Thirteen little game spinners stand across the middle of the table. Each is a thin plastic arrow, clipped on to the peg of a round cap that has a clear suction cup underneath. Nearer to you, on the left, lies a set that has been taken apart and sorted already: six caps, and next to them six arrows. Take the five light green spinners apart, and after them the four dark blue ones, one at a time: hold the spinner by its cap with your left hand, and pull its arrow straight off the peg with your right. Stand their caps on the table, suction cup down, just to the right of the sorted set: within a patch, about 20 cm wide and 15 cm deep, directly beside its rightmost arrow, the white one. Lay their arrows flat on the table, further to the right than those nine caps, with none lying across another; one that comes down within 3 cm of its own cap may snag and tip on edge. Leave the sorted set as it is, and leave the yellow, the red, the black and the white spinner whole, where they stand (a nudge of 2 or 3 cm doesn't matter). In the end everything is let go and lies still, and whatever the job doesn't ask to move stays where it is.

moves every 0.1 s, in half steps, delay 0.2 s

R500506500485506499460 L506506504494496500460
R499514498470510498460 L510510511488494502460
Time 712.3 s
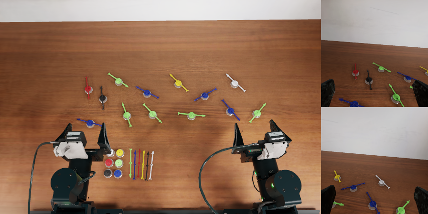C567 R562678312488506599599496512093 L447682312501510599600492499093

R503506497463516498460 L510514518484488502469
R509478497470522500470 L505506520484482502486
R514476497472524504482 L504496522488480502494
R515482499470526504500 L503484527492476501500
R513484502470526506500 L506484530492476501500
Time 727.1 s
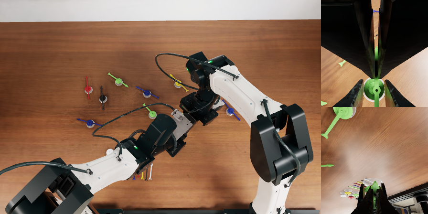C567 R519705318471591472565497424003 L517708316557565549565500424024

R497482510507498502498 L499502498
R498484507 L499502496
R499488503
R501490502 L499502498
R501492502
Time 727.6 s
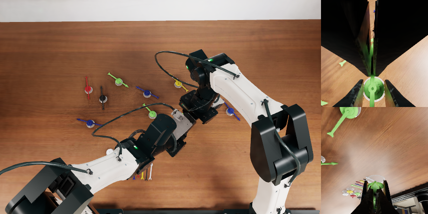C567 R519703319470592473565499424003 L517708316557565549565500424024

R501496502
hold
hold
hold
hold
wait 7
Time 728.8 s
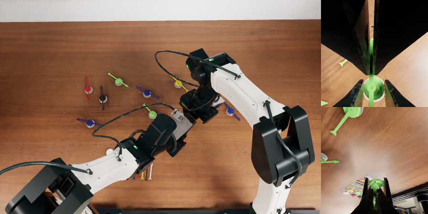C567 R519702320470592474565500424003 L517708316557565549565500424024

hold
R504500501 L497502497
R507500502 L496502495
R519498510 L493502492
R531498521 L490500491
R542498536 L482496485
R557502548 L479492482
R575516531497490499497 L486492484501502497490
R586532508497478497497 L494496489501504497490
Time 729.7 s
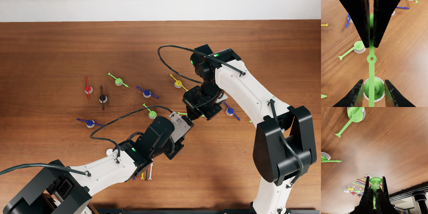C567 R523698324469592476566503425003 L514709314557566549565499424024

R577536496494474496497 L499498492
R580540480494470496497 L506498492502506499490
R585544466492468494497 L512496492503508497490
R591544457492468494497 L514496491503508497490
R595536456496466495497 L517502488501508497490
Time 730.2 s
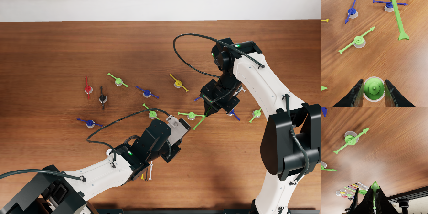C567 R537701325474593474576503435003 L513710312557567548565499424024

R594528454499466498497 L522506484502510499490
R591522457499466498497 L524510483500510500490
R589524458501464497498 L524516483498510501490
R590528456501464497497 L526518484500508500490
R588530456499464498497 L529514486500508500490
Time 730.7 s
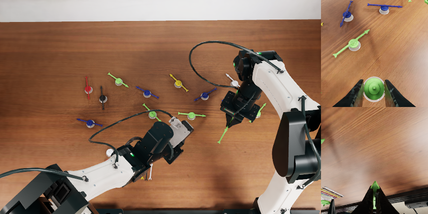C567 R554705317481593468587501451003 L516711311559566547563499422024

R590530456499464498497 L527516486500508500490
R588532454500464500497 L526516489500506500490
R586530451500464500497 L528514490502506499490
R586530451499464498497 L526514491
R586530449497462499497 L526512495502504499490
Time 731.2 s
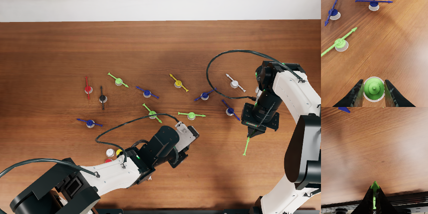C567 R571708310488594468595501469003 L521714307561566543558499419024

R582532450497464499497 L522512496500504500490
R581534448498462501497 L523512498501504497490
R581536446498462501497 L525508500503504497490
R573534447496464501497 L523508498501506497490
R559536452494474500498 L521510499
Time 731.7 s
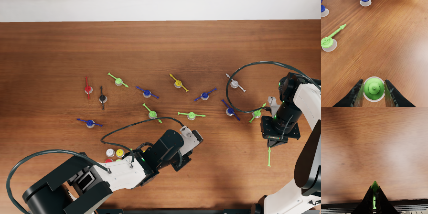C567 R587713304496595469599501489003 L523717306562566542556500417024

R546538456492482503497 L520506502
R535538460492490503497 L520506502
R523532464492494503497 L518502502
R510534469491498503497 L515508501
R503538473491500503497 L513512502
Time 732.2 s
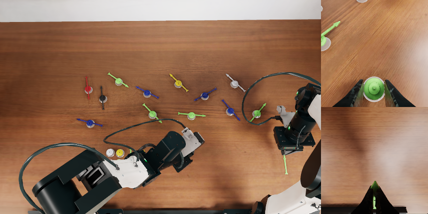C567 R597717300500596471600500501003 L524720305562567541555499417024

R499540473491502503497 L511518500
R498542469489502504497 L508520497
R496542470487504507497 L507520495
R496540472487504507497 L505522496
R496540470487504507497 L504524494
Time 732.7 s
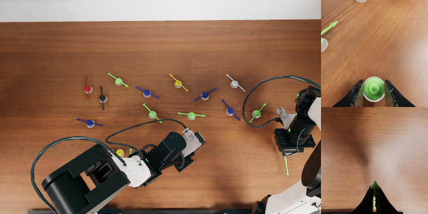C567 R597720300501596472600499503003 L526722306563565542555500417024

R496534470489504506497 L502518493
R496530470489504506497 L502514493
R494526470489504506497 L502508493
R494526472489504506497 L502508493
R494526472489504504497 L502508493
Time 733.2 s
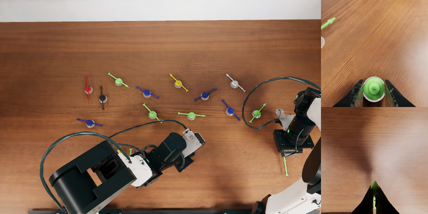C567 R598722300501596471600500503003 L526724307563565542555500417024

R494526472489504506497 L502508493
R496520476491504503497 L501508496
R498510488 L501504497
R499504496
hold
hold
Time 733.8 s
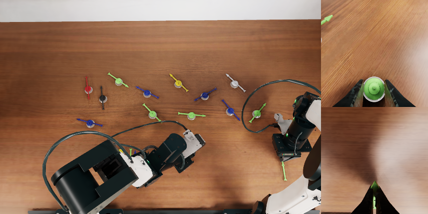C567 R597725296499594467600502502003 L526725306563566541555500416024

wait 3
R500500500500500500521 L500500500500500500514
R500500500500500500521 L500500500500500500512
R500500500500500500514 L500500500500500500510
hold
hold
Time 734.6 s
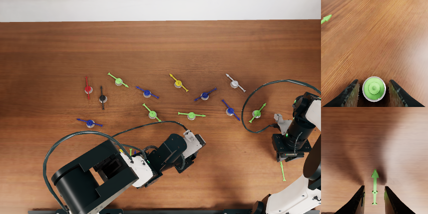C567 R597725296499594466600502502022 L526725306563566541555500416035

hold
R500480500 L495476498
R500460500 L492452494
R501456504 L496434512501514497500
R509458518509500497500 L505424532506530492500
R511460526513500495500 L513432561506542492500
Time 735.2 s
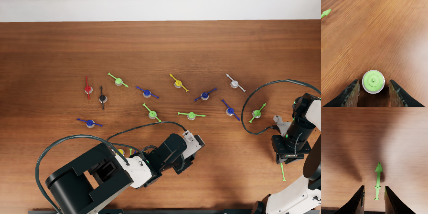C567 R596723293497592462600504501023 L524723304561569538554499416035

R510460522511500496500 L523432579509552488500
R509464520509500497500 L529440560512544485500
R510464522511500496500 L525458553509548488500
R509462520509500497500 L515474556504550494500
R509464520509500497500 L514470559507542491500
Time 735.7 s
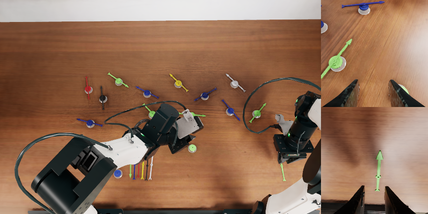C567 R596720294497593463600504501023 L524716316569569524535497407035

R510462522511500496500 L517464566511546488500
R509462520511500496500 L516468562509548488500
R509464520511500496500 L515470560511542488500
R510464522511500496500 L512474553512540485500
R509466520509500497500 L511476545510540486500
